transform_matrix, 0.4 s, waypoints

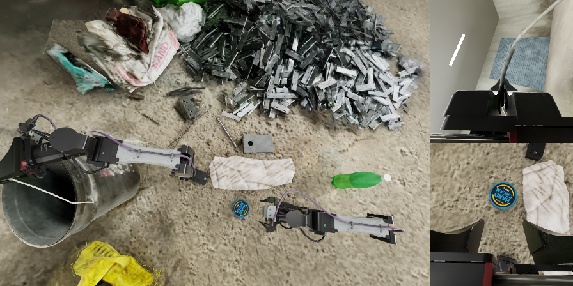R -57 -83 150, -20 79 -58, 97 24 0, 87. L -205 655 618, -64 68 36, -38 13 -92, 4. Camera -59 170 1058, 25 7 -97, 34 -94 2
right matrix: -0.135 0.971 -0.196 -0.057 0.565 0.238 0.790 -0.083 0.814 -0.004 -0.581 0.150; gripper: 0.087
left matrix: 0.673 -0.378 -0.636 -0.205 0.718 0.126 0.685 0.655 -0.179 -0.917 0.356 0.618; gripper: 0.004

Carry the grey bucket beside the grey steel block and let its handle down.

right matrix: -0.134 0.970 -0.201 -0.057 0.561 0.241 0.792 -0.084 0.817 -0.007 -0.577 0.150
left matrix: 0.667 -0.401 -0.627 -0.202 0.730 0.186 0.658 0.647 -0.147 -0.897 0.417 0.632; gripper: 0.000
